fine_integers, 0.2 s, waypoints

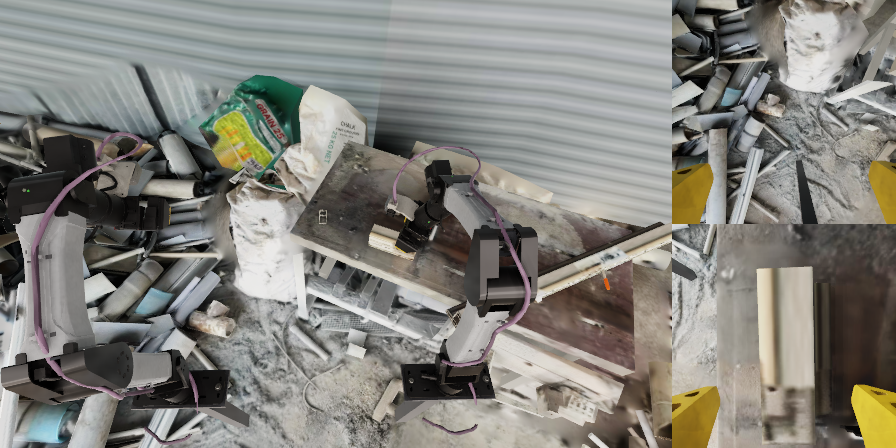R 358 -241 96, 15 38 -92, 91 -41 -2, 79. L 272 354 308, 48 1 -88, -1 -100 -2, 94. Camera -162 -33 905, 56 -3 -83, -3 -100 1
35787,-24128,9568,-24032,-15457,-4866,7942,27248,35387,30758,-30259,299,-7793,9428

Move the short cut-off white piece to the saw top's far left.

36595,-23021,5838,-24071,-15472,-5150,7970,27244,35379,30769,-30262,297,-7799,9439
